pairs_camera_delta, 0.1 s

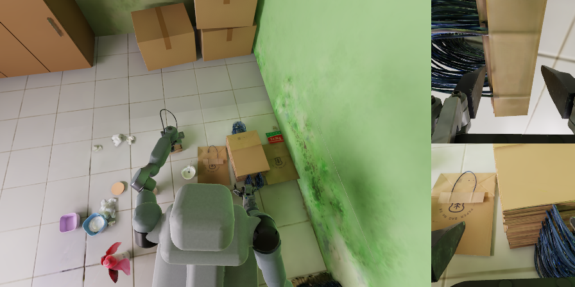R 174 250 1335, -10 -50 86, 99 -10 6, 101. L -341 36 1561, -21 33 92, 33 91 -25, 57. Camera 1550, 2 -40 -92

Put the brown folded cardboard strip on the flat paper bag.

L: rotation rx=-0.1 ry=+0.1 rz=+0.0 grip=-20
